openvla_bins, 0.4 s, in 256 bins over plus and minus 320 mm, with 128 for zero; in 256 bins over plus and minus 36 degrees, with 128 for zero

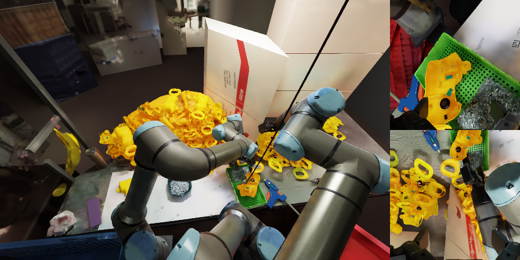R 332 5 698, 2 24 97, -100 4 1, 88. L 280 229 929, 23 95 20, -68 1 73, 87. Camera 943, -2 -69 -73

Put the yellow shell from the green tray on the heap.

128 128 128 128 128 128 255 129 133 128 128 129 127 139
